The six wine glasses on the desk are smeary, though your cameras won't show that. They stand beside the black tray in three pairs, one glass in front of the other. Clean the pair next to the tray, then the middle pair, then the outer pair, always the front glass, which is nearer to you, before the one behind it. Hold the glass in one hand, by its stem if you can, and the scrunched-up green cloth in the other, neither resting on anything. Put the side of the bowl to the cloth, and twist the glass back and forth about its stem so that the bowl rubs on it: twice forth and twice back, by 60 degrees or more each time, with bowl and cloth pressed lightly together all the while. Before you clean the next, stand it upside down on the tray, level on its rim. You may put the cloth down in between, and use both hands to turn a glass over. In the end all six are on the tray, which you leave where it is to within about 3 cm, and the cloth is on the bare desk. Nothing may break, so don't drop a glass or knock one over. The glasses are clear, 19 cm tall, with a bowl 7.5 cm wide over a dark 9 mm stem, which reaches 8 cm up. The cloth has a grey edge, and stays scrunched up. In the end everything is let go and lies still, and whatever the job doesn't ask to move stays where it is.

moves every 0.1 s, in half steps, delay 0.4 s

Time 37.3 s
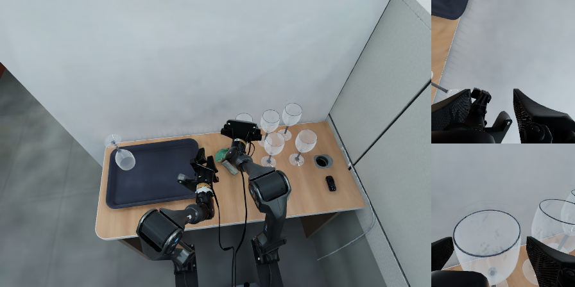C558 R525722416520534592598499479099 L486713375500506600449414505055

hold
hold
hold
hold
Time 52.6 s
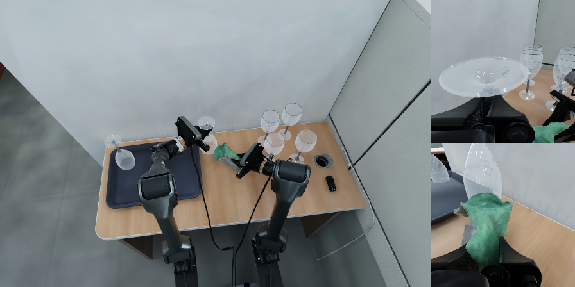C558 R514748389426541553559501581026 L490713405576517562563500422007

R480500514
R474502517
R472504519
R482508514 L498502502498488500494
R491506509 L496500502498476498494
R495506506 L494498503498454498494
R498506504 L491494505500436498494
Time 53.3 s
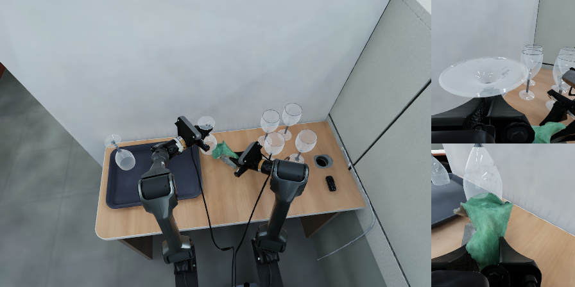C558 R512747391426540553558501581026 L490713405576517563563501423007

R498504504 L491494505502426498494
R496506504 L489492505502424496494
R496504502 L490490503502428496494
R496502500 L492488499502434496494
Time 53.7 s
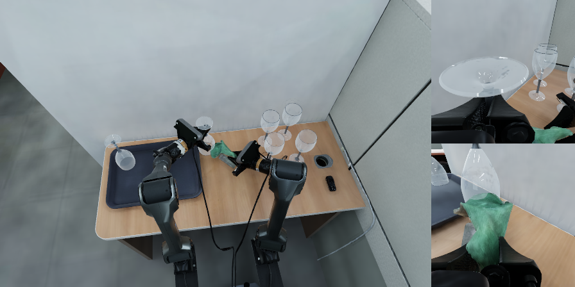C558 R510747392426541553559501581026 L487714406563518575576500436007

R496500500 L494488497502436496494
L492488497502436496494
L494488495502432496494
L498486498504428496494
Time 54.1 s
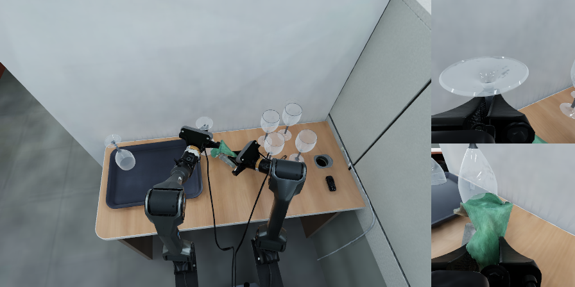C558 R510748392427541554560501580026 L485715408526519595596501473007

R496500498 L506486497504440496494
R496500496 L515486494504454496494
R496500496 L521488494502488496494
L528488499504516498494
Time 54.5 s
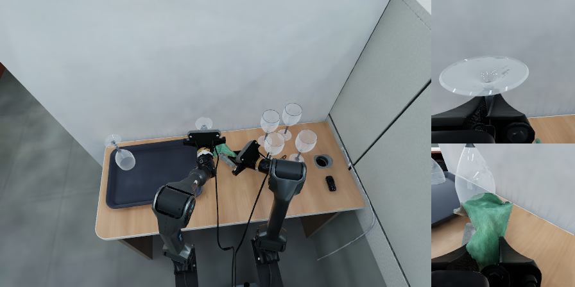C558 R511748393427542554560501580026 L483715407489519598599502511007

L538488502504550498494
L546490501502574498494
L548492499502584498494
L549494495500582498494
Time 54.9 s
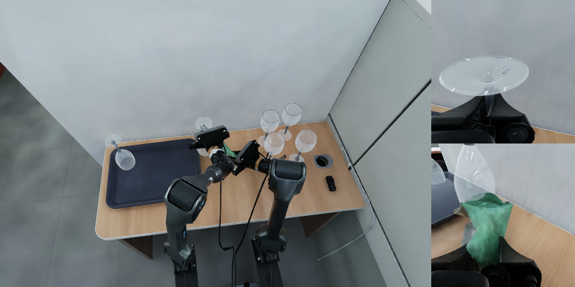C558 R510748392427542554560501580025 L482714407465518592594502535007

L547498491498578500494
L544500487498574500494
L540500484498576500493
L536500482498580500493
